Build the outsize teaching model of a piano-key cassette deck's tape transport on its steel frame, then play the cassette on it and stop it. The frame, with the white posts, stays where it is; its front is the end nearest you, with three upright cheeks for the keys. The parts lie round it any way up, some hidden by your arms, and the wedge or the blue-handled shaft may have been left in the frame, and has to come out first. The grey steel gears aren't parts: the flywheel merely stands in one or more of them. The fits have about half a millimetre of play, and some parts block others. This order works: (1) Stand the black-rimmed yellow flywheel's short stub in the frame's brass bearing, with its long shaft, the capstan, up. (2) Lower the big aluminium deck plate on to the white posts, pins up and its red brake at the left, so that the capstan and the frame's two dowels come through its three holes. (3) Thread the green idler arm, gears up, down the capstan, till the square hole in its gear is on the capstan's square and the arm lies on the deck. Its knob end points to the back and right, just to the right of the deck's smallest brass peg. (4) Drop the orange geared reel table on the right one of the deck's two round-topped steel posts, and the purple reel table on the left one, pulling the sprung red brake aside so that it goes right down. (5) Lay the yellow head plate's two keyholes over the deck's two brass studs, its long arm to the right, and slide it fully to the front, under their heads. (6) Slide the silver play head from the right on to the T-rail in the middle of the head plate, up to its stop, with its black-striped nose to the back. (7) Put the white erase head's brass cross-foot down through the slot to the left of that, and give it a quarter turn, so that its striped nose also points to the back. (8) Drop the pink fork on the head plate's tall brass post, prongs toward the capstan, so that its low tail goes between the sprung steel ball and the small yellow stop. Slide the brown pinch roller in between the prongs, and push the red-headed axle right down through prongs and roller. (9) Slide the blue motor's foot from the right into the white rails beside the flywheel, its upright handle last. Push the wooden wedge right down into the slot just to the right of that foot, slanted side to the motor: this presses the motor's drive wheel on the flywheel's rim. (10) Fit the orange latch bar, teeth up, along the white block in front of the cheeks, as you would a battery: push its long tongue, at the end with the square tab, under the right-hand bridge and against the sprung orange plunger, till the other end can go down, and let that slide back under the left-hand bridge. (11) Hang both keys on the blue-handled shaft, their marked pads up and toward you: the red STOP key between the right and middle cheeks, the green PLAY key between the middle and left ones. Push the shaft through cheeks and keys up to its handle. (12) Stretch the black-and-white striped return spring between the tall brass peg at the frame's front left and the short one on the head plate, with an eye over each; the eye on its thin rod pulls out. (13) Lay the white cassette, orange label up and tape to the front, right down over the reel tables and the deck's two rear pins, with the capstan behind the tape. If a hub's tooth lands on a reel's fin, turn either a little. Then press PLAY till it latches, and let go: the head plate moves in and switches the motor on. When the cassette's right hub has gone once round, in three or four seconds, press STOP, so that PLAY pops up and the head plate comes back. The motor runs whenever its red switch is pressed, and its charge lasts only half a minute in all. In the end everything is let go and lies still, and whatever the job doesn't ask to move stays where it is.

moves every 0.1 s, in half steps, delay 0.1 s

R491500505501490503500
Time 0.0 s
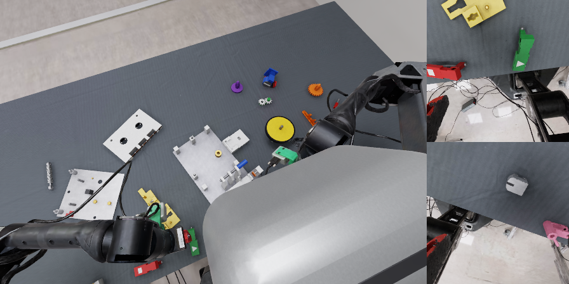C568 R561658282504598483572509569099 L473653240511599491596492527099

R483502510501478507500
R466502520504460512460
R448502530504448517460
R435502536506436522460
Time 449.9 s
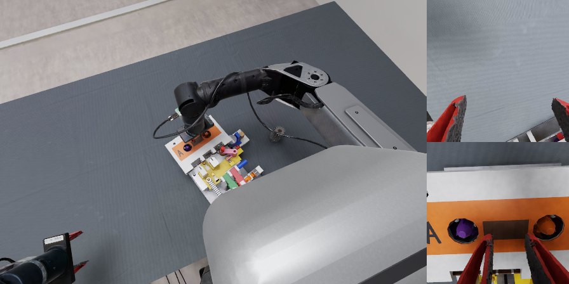C568 R486666322500600502581498559024 L415652239500597526477475594068

R500500500500500500505
hold
R500500500500500500505
hold
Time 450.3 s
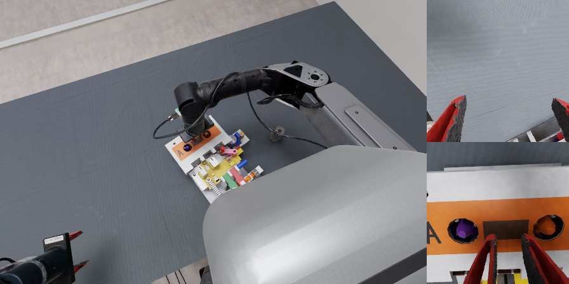C568 R486666322500600502581498559018 L415652239500597526477475594068

R500500500500500500505
hold
R500500500500500500505
hold
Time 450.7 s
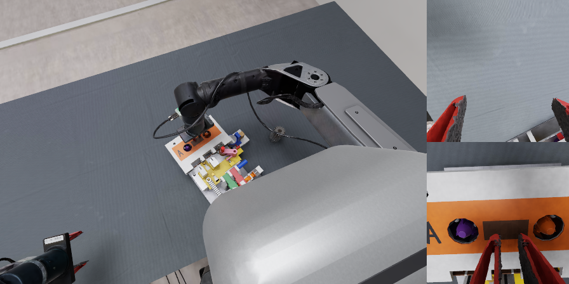C568 R486666322500600502581498559012 L415652239500597526477475594068

R500500500500500500505
hold
R500500500500500500505
hold
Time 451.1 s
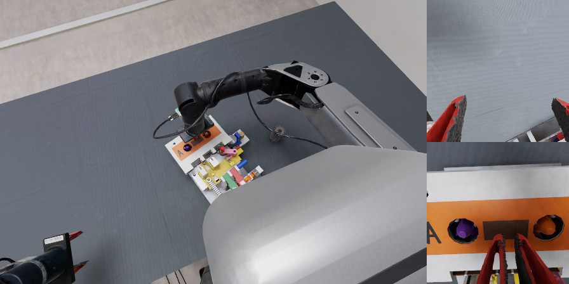C568 R486666322500600502581498559006 L415652239500597526477475594068

R500500500500500500505
hold
R500500500500500500505
hold
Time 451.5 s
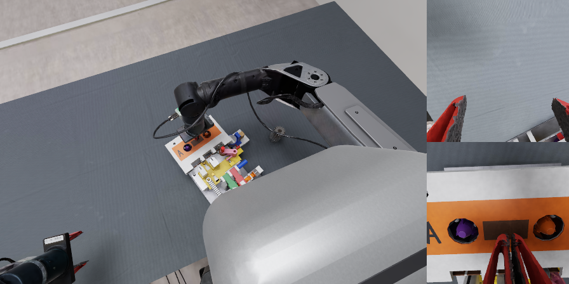C568 R486666322500600502581498559000 L415652239500597526477475594068

R500500500500500500505
hold
R502488496500498500490
R504476495500494500500
R517478479501476503500
R531486467500462504500
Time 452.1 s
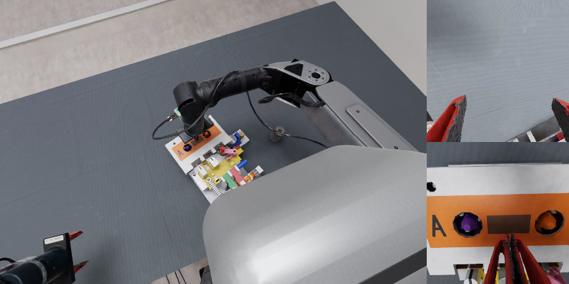C568 R486663320499600502578499562000 L415652239500597526477475594068

R549498449499444508500
R561502441500432511500
R567504433500426511500
R571508430499424508500
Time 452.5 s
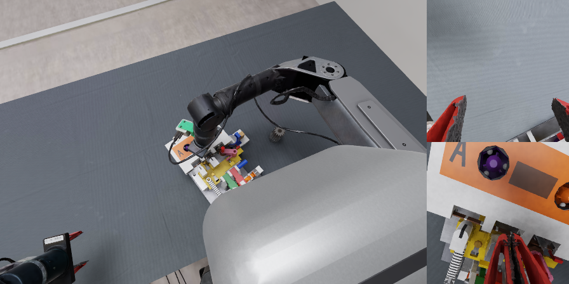C568 R494661308493600502544501590000 L415652239500597526477475594068

R569508427499424508500
R568506425498426510500
R567506424498426510500
R568506425498424510500
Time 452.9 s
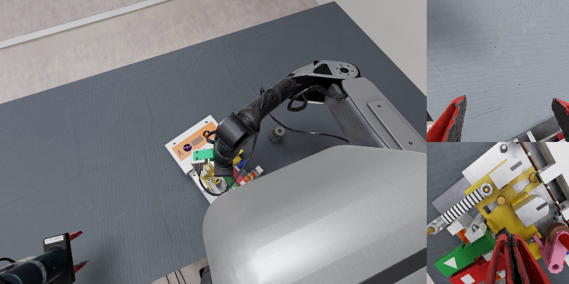C568 R506661293486599497489502599000 L415652239500597526477475594068

R561506432499434508500
R553506440497444507500
R537506457498460506500
R528506468498474504500
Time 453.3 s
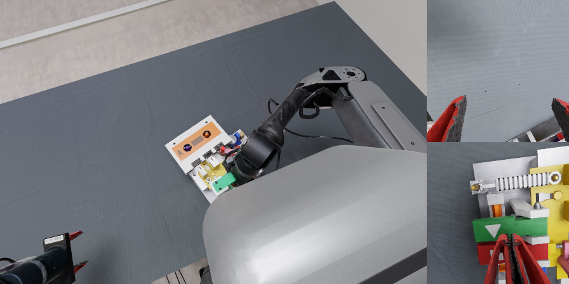C568 R516662281484598490446500584000 L415652239500597526477475594068

R515504485499488502500
R509504493
R504502500
R504502500
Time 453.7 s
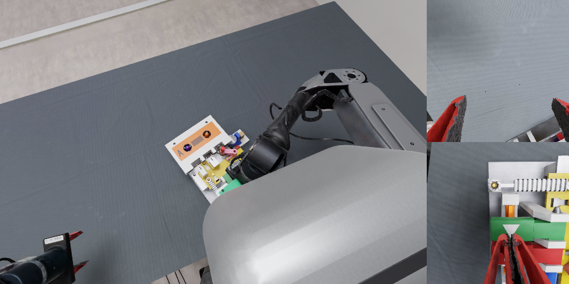C568 R519662278483598488439499579000 L415652239500597526477475594068

R504502500
R504502500
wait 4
R501514498
R503526499
R505530498
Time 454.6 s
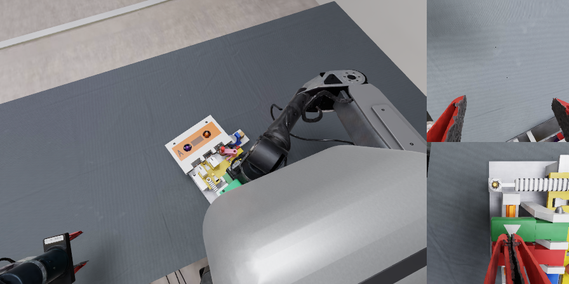C568 R519663277483598488439499579000 L415652239500597526477475594068

R504528500499502497500
R504528502
R501528503
R502528505500502496500
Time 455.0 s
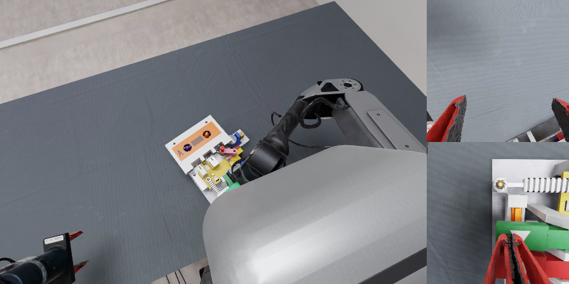C568 R520668276483598487438499578000 L415652239500597526477475594068

R504528506498504495500
R504522506500504496500
R505516504
R500496504
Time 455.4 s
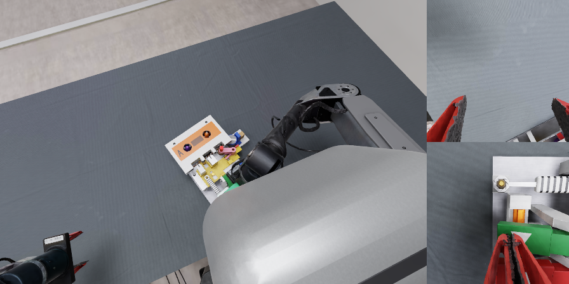C568 R520671277484598487438500578000 L415652239500597526477475594068

R498484506
R497468507
R495460507501502503500
R506462518
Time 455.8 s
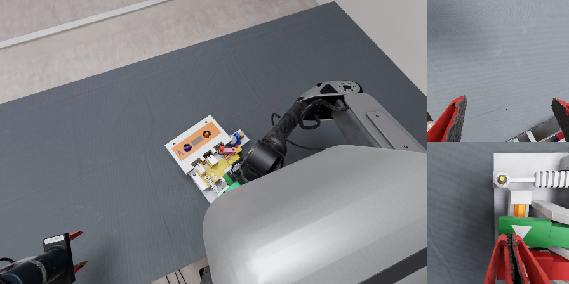C568 R521668277485598487439502579000 L415652239500597526477475594068

R520472526
R528482531
R528490531
R518494520
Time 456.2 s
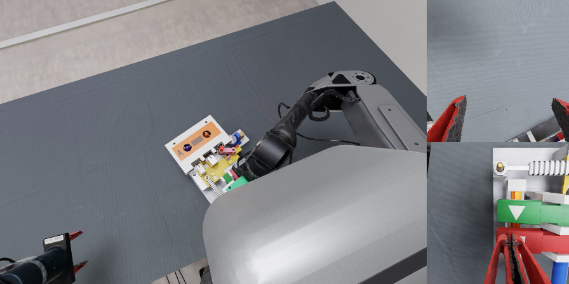C568 R524664280484598487438501579000 L415652239500597526477475594068

R506496511
R498496504
R497496501
R497496501
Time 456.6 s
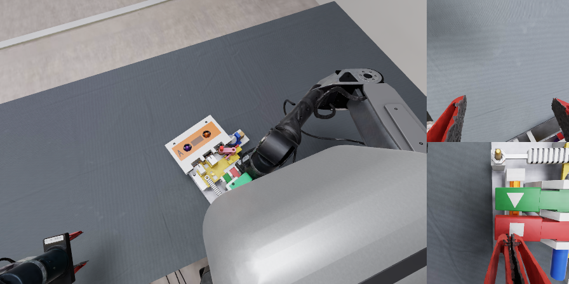C568 R526664282484598487439500579000 L415652239500597526477475594068

R497496501
hold
hold
hold
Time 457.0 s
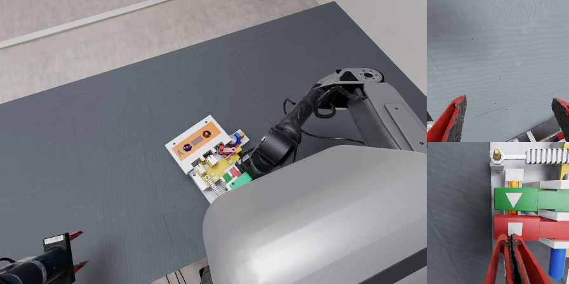C568 R526663282484598487439500579000 L415652239500597526477475594068

hold
hold
hold
hold
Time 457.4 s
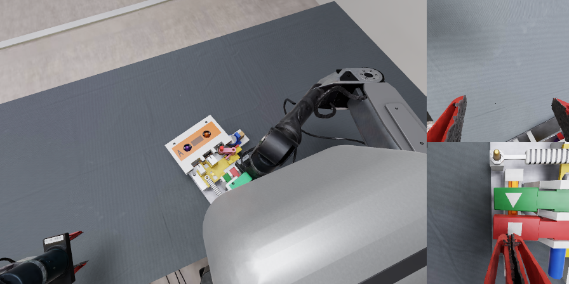C568 R525663282484598487439500579000 L415652239500597526477475594068

hold
hold
hold
hold
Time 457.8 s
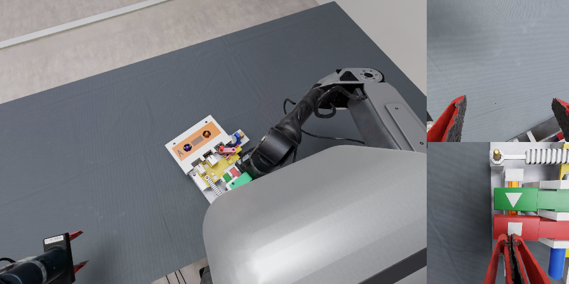C568 R525663282484598487439500579000 L415652239500597526477475594068

hold
hold
hold
hold
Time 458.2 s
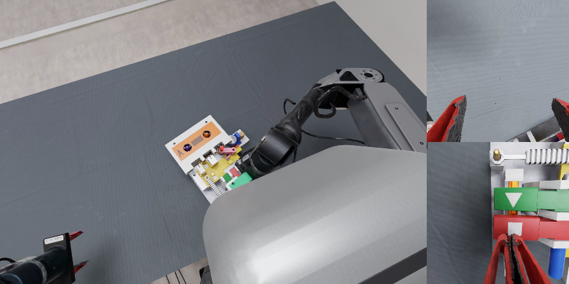C568 R525663282484598487439500579000 L415652239500597526477475594068

hold
hold
hold
hold
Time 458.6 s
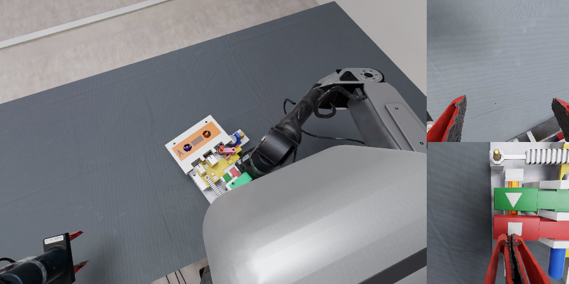C568 R525663282484598487439500579000 L415652239500597526477475594068

hold
hold
hold
hold
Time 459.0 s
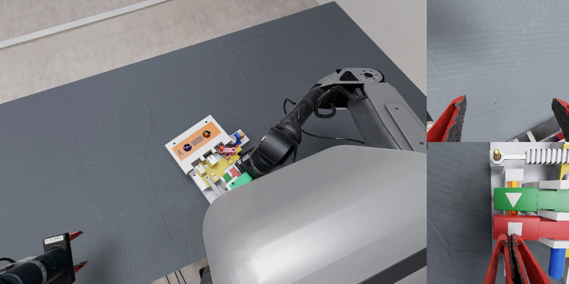C568 R525663282484598487439500579000 L415652239500597526477475594068

hold
hold
hold
hold
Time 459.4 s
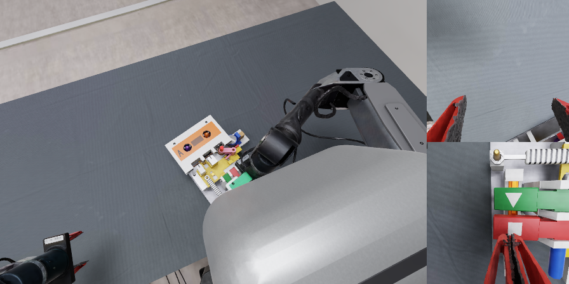C568 R525663282484598487439500579000 L415652239500597526477475594068

hold
hold
hold
hold
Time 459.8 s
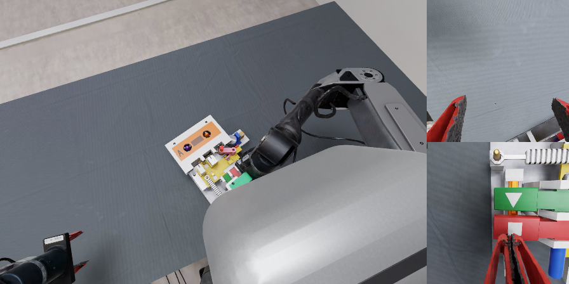C568 R525663282484598487439500579000 L415652239500597526477475594068

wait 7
R500512500
R500522500
R502528501
R505530498
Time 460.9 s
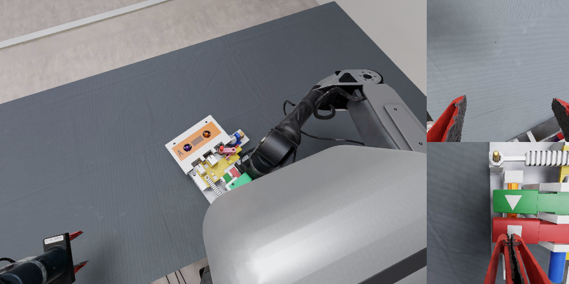C568 R525665282483598487438499579000 L415652239500597526477475594068

R506528502
R506528502
R506526502
R506528502500502496500
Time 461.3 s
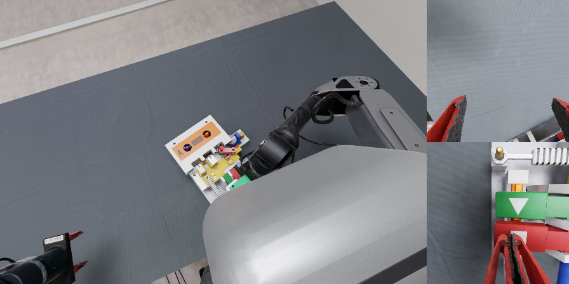C568 R525668281483598487438499578000 L415652239500597526477475594068

R506524502
R506518502500504496500
R503498503
R499484502501502498500
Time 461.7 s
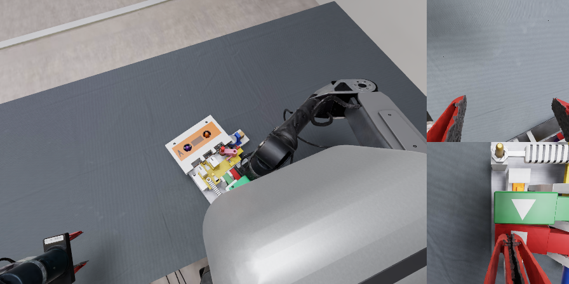C568 R525670281483598487438500578000 L415652239500597526477475594068

R500466506
R497452507
R496448505
R494452504
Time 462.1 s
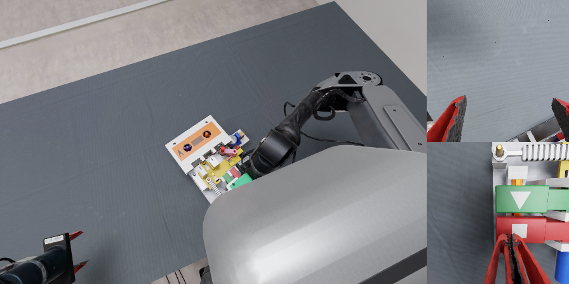C568 R526664282484598487439501580000 L415652239500597526477475594068

R496472505
R496488505
hold
hold
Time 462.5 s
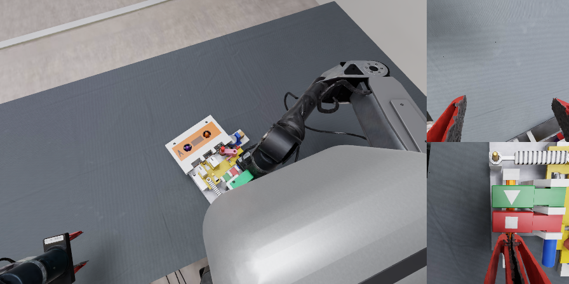C568 R526659283484598488439499579000 L415652239500597526477475594068

hold
R504488500
R509474504500504500500
R540474523504518502500
R568482539506532502500
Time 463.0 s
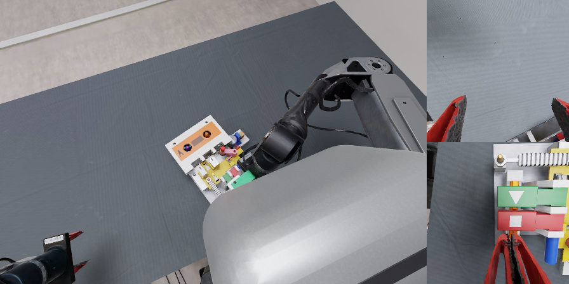C568 R527657282484598488440500580000 L415652239500597526477475594068

R605490555504546502540
R625492565506556502540
R637494570506560502540
R640494569504562502529
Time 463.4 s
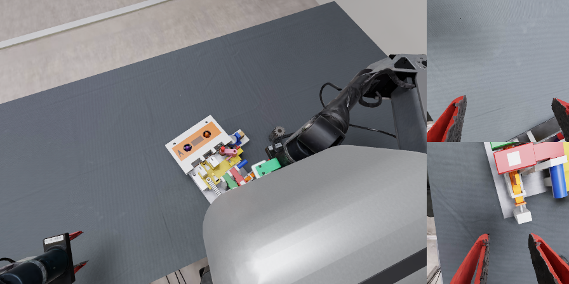C568 R545654290480598495465497594037 L415652239500597526477475594068

R642494570504564502516
R645494569506564502506
R646494565506564500500
R649494564504566500500
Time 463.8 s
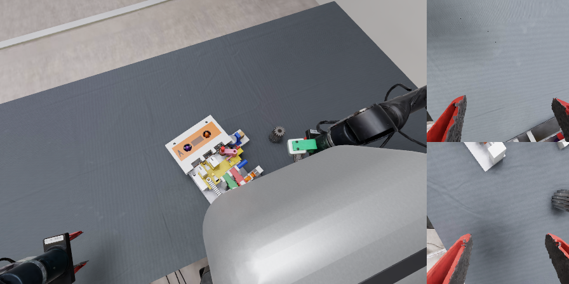C568 R570653302478597505503495600059 L415652239500597526477475594068

R640494559504562502500
R636494559504560502500
R606496542503546499500
R578498531503534499500
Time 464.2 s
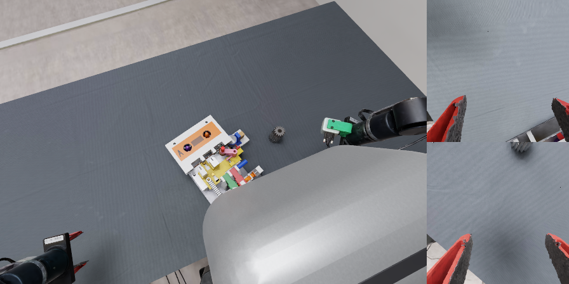C568 R593652312480597516538493592059 L415652239500597526477475594068

R540500514500516500500
R518500508500506500500
R507500503
R506500502
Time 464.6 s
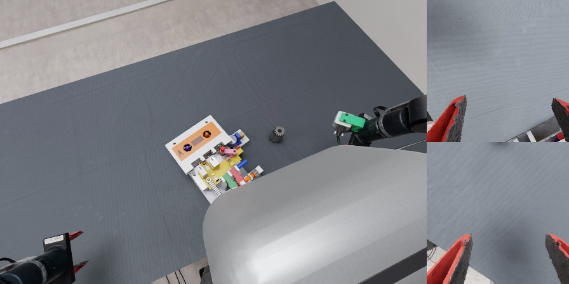C568 R599652315482597518547493588059 L415652239500597526477475594068

R506502502
R506502502
R504500502
hold
hold
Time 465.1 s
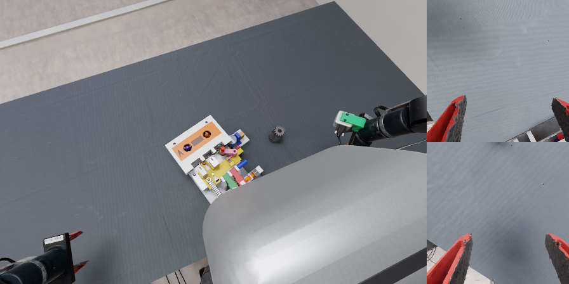C568 R600652315481597518547492588059 L415652239500597526477475594068

hold
hold
hold
hold
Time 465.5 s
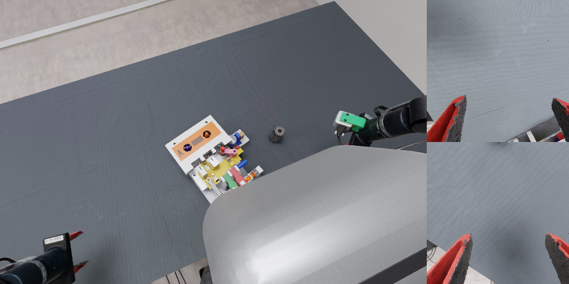C568 R600652315482597518547492588059 L415652239500597526477475594068

hold
hold
hold
hold
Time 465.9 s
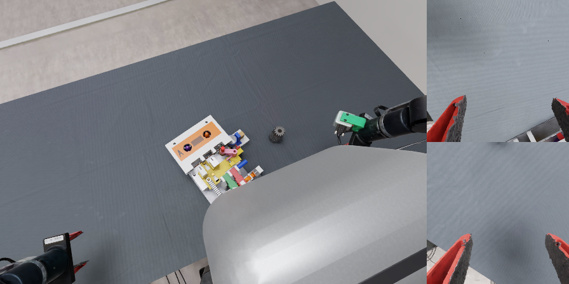C568 R600652315482597518547492588059 L415652239500597526477475594068

hold
hold
hold
hold
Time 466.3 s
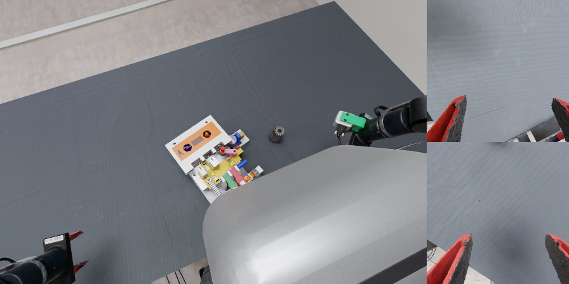C568 R600652315482597518547492588059 L415652239500597526477475594068

done
